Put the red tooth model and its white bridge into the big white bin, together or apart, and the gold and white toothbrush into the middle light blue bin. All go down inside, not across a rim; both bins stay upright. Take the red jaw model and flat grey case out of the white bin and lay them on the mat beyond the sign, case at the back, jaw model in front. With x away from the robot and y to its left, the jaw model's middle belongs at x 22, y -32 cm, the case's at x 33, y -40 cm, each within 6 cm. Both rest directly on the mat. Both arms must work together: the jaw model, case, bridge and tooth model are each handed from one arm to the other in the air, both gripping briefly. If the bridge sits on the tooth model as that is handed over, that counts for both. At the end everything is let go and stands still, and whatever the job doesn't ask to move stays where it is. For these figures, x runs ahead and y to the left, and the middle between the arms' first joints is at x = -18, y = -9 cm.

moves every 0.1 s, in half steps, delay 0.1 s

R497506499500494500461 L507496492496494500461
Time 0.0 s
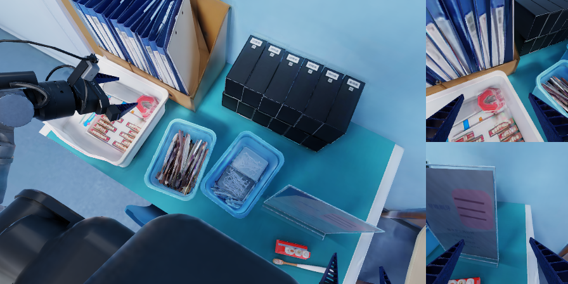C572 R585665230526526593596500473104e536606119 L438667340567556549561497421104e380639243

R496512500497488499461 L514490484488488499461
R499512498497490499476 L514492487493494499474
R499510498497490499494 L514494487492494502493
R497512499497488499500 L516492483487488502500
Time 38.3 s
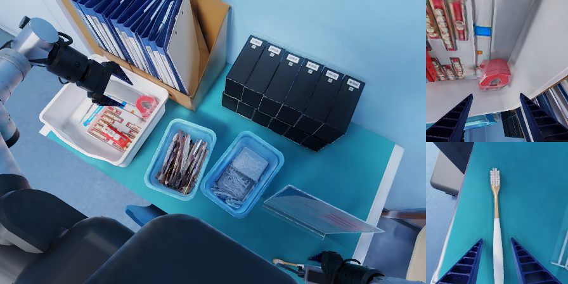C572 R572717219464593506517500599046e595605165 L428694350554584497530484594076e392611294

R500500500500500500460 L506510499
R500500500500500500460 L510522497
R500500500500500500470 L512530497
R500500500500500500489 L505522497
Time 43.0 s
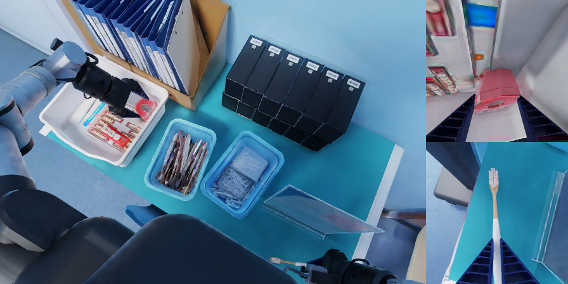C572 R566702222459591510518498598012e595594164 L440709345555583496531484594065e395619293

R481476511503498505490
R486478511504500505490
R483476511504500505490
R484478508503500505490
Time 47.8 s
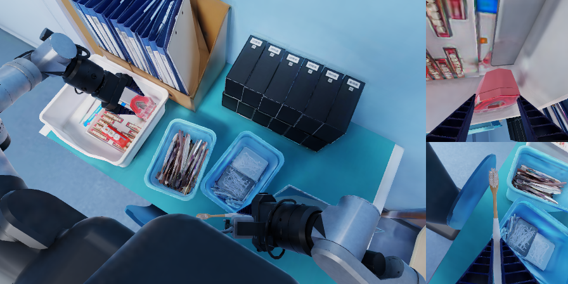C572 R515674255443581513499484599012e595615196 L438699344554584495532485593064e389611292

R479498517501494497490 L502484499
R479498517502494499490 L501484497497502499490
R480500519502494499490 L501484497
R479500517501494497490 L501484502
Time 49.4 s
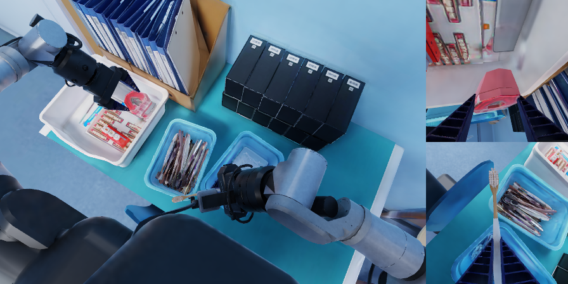C572 R498673271446584507478478595012e584615224 L437689342553584491536486592064e387604291

R485504520501490497490 L505482496
R485504520501490497490 L505482496497502499490
R485504523503488496490e482484531 L505482496
R488504517503492496490e487480524 L502486499
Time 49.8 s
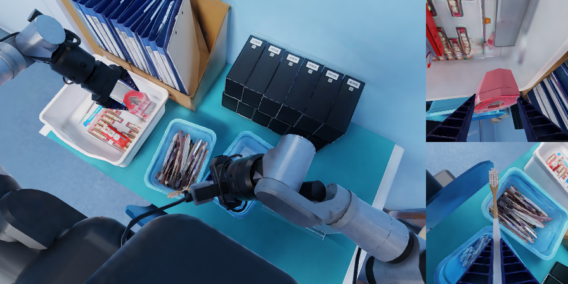C572 R495674275447585504470477592012e580615229 L437685341553584490538487592064e386601291

R489502519503492496490 L505488496500504500490
R487504520503490496490 L507488492
R486504522503488496490 L510484493500504500490
R486506522503488496490 L509484491
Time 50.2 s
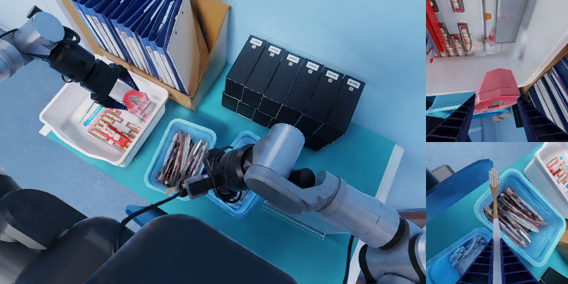C572 R492674279449586502462475589012e576613235 L438683340553584489539488591064e386600291

R485506523503488496490 L511484490498504501490
R487506520503490496490 L509486491
R487506520503490496490e481482520 L512488492500504500490
R487508520503490496490e479482521 L511490490
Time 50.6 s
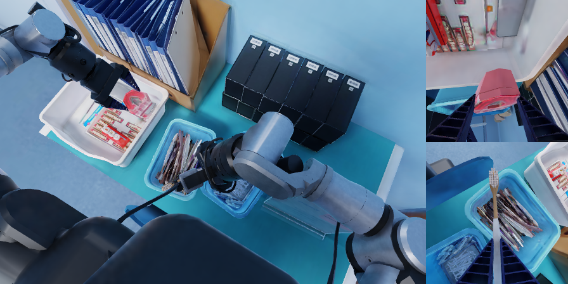C572 R489676284451587500454474585012e571612239 L439680338552585487541489590064e385598290

R487508524503490496490 L514492491499504498490
R486510522504490498490 L513492489e500504500
R486510522503490496490 L515492490500504500490
R486510522503490496490 L514494489498506501490
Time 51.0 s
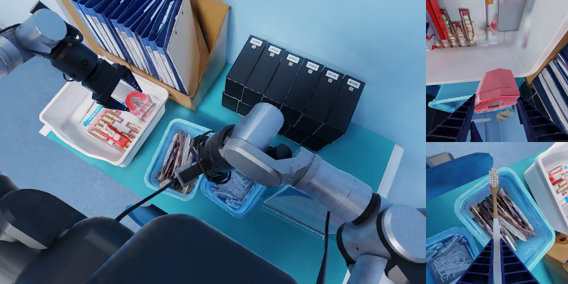C572 R486677289453588499447473581012e566610243 L441679336552584485543489590064e385597290

R490506516501492497490 L512494492
R494514510501496497490 L512496492
R492520511502496499490e486496509 L511496490
R490524512e485498510 L509496491500502500490
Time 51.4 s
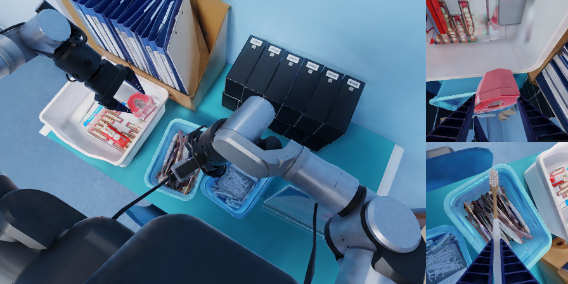C572 R483680292454589498443473577012e561610246 L444678334551585484545490589064e385597290

R494524514501496497490 L511496490498504501490
R490524512 L512496492
R490522512502496499490 L513496489
R492522511 L511498490499504498490
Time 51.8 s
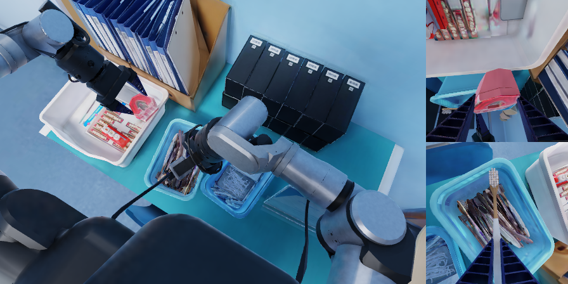C572 R481684295455589497440472575012e557611248 L446677332550585483546491588064e385596290

R494520510500498500490 L509498491
R496514506 L509498496
R497514504 L506498495
R498516501 L506496495500502500490
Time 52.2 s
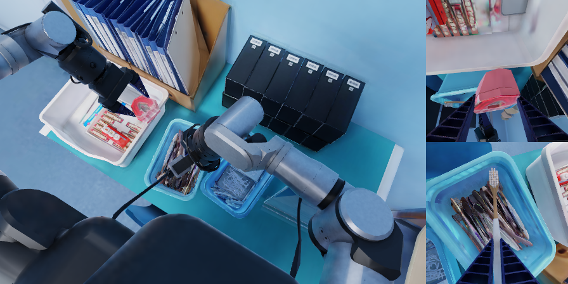C572 R480688296455589497439472574012e555613249 L447677331550584481547491588064e385596290

R498518501 L508496494
R498516501 L508496494
R498514501 L506498495500502500490
R498512501e495494503 L505498496
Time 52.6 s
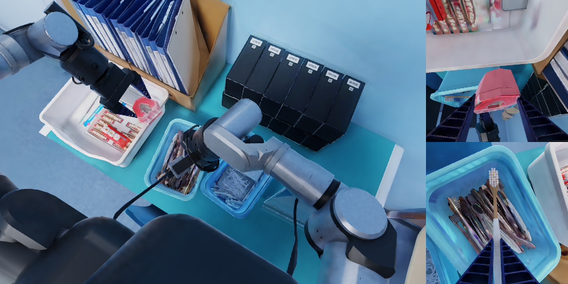C572 R479691297455589497439472574012e553614249 L448677330550584481548491587064e385595290

R498512501e495494504 L506498495
R501510502 L506498495498502501490
R500510500 L505498497
R497510499 L505498497
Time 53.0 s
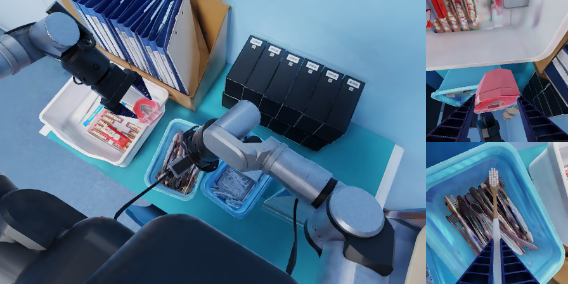C572 R479693297455589497439472574012e553614249 L449676329550585480549492587064e385595290

R497510499 L505500496
R498510501 L505500496500502500490
R500510500 L505498496
R500512500 L505498496
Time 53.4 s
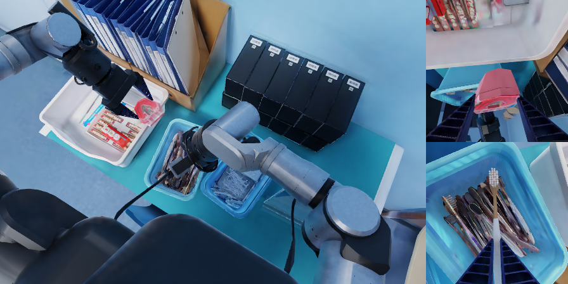C572 R479695297455589497439472574012e552615249 L450676328549585480549492587064e385595290

R498512501 L505498497
R498510501 L505498497500502500490
R500508500 L504498498
R499506498 L503498496
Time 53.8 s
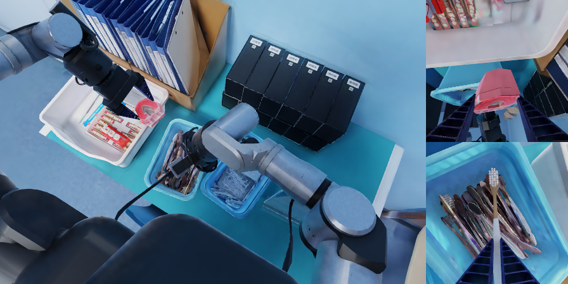C572 R479696298455589497439472574012e551615249 L451676328549585480550492586064e385595290

Re497492504 L503500496
Re497490504
hold
hold
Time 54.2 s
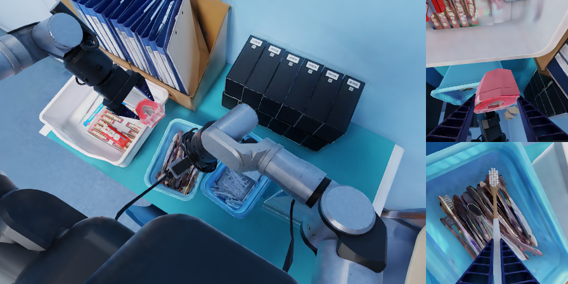C572 R478697298455589497439472574012e551615250 L451676328549585479550492586064e385595290

hold
hold
R500500500500498500514
R500500500500498500513
R500500500499500498509
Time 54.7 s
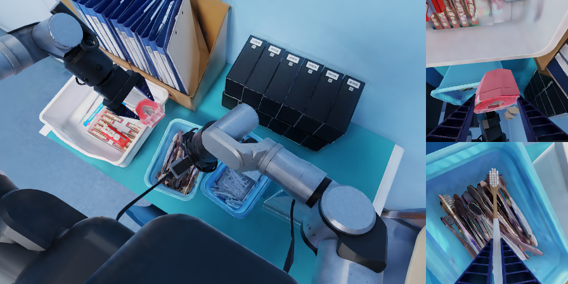C572 R478697298455589497439472574018e551615250 L451676328549585479550492586064e385595290

hold
hold
hold
R506476499
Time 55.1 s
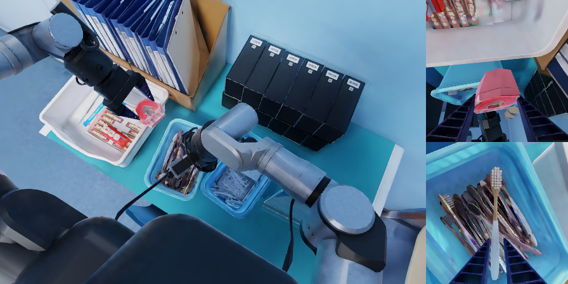C572 R478697298456590497439472574023e551614250 L451676328549585479550492586064e385595290

R509452500
R513416505
R516398501
R509434505
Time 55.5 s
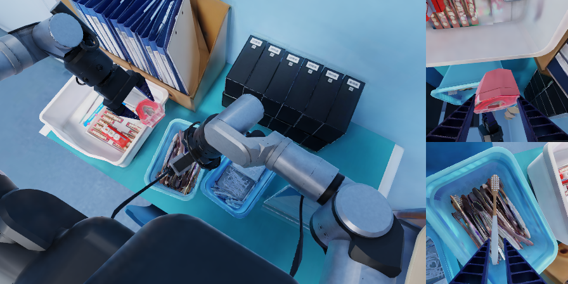C572 R481685297456590496439474574023e554609250 L451676328549585479550492586064e385595290

R499480503
hold
hold
R501486497499508503540 L505496497
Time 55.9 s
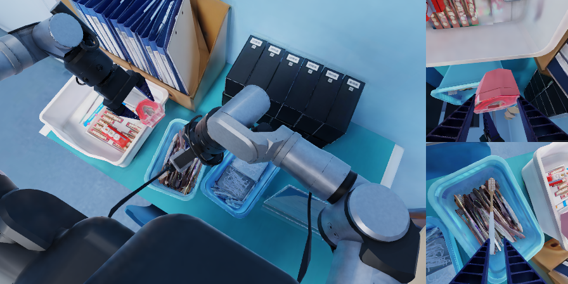C572 R482680298456590497439473574023e556605250 L451676328549585479550492586064e385595290

R503476496495516504540 L511490495
R505470497496516506540 L513488496
R505468497496516506534 L512488497
R504468498496518506521 L512488497
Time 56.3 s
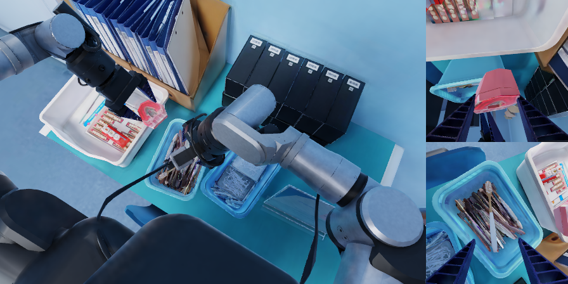C572 R483676297454589499448474581076e559603249 L453675326549584478550493586064e385594290

R502474499497514504508 L511488499
R502474499497516504500 L513486498
R503470501496520506500 L514484497
R504468503496520506500 L516484497
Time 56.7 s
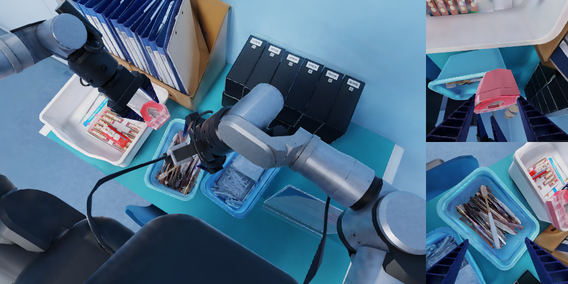C572 R484670297451587502460475588090e563601247 L456673325549584478550493586064e385593290

R502470508493526508500 L520482495502498499490
R500468513493530508500 L523480493
R500470518493530508500 L525478492
R498472519493530508500 L525478492
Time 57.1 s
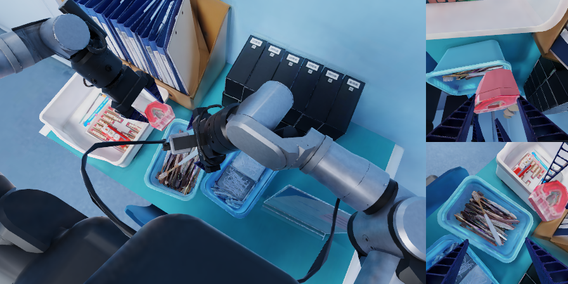C572 R485665298448585507480479596090e566599246 L460669323549584479549493587064e385591290

R500474518493532508500 L525476492
R498472519494532510500 L524476490502498499490
R498472519494532510500 L525478492
R500474518493532508500 L524478490
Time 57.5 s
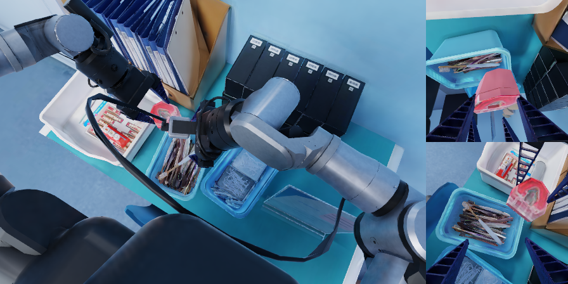C572 R485660302445582515505485599090e567596245 L465665320550584479549493587064e386589290

R498474519493530508500 L527478491
R499474521493530508500 L525478492
R501472520493532508500 L527478491502498499490
R501472520495532507500 L528478489
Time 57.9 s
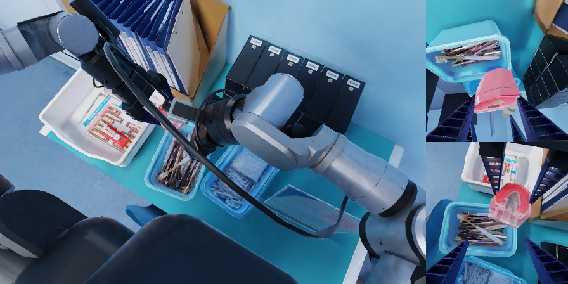C572 R485655306445580523530493595090e568594245 L470661318550584480548493587064e386588291

R498474519495530507500 L526478490
R497474517493530508500 L525476492
R501486511495516504500 L516486497
R502496504e500506500 L506494499
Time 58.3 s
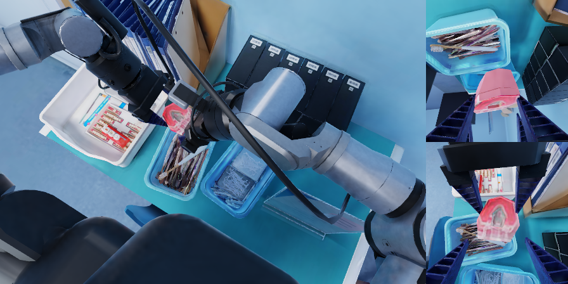C572 R484650309447579530550500587090e567591245 L475657315550584480548493588064e387587291

hold
hold
hold
hold
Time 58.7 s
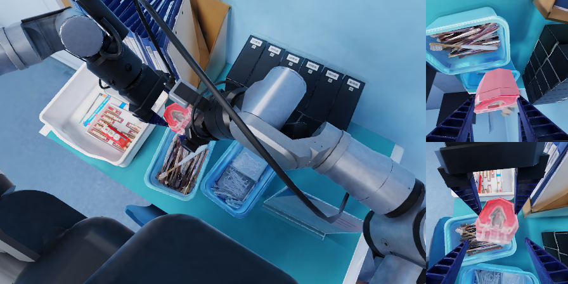C572 R485650309447579531550500587090e567591245 L476657315550584480548492587064e387587291

L507478496500496500490
L514458491500490500490
L528444484502494499490
L536440478
L524464486
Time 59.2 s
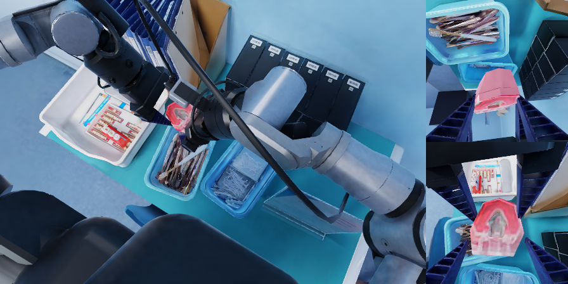C572 R484650310447579531550500586090e567591245 L479648313550585482543493590064e387584291

L509490496
hold
hold
R500500500500500500460
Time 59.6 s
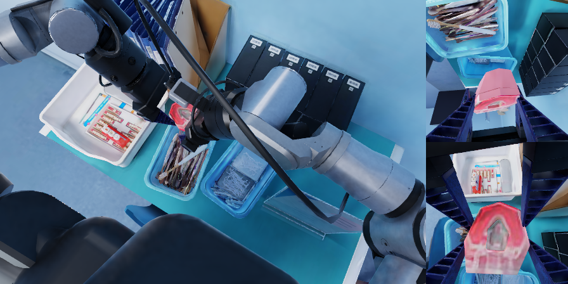C572 R484650310447579531550500586090e567591245 L481645312551584483544492589064e388584291

R500500500500500500460
R500500500500500500460
R501498502502502499460
R501498502502502499460
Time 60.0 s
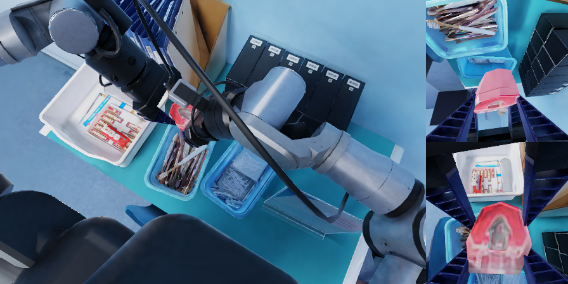C572 R484650309447579531550500586063e567591245 L481645312551585483544492589063e388584291

R501498502500500500460
hold
R500498504
R500498504
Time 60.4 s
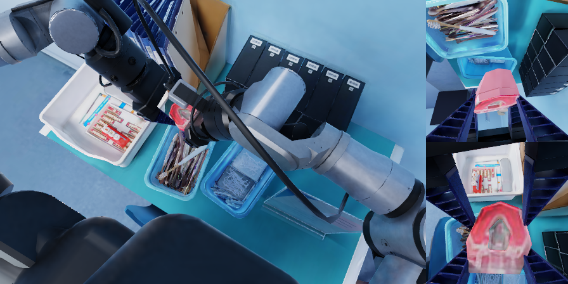C572 R484650309447579530550501586063e567591245 L481645312551584483544492589063e388584291

R500498504
R500498504
R500498504
R502498504
R502496504
R500496504 L500498500500500500514
R500498504 L500498500500500500510
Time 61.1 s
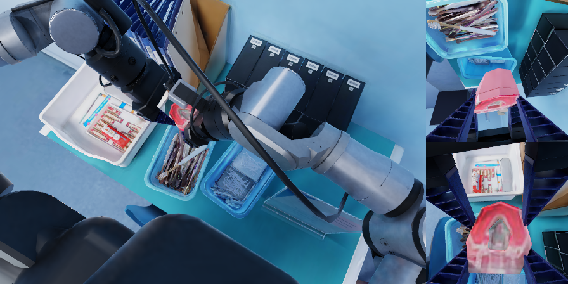C572 R484650309447579530550501586063e567591245 L481646312551584483544492589063e388584291

R502498504 L500498500500500500508
hold
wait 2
R509496496 L490500507
R520496490 L479498512
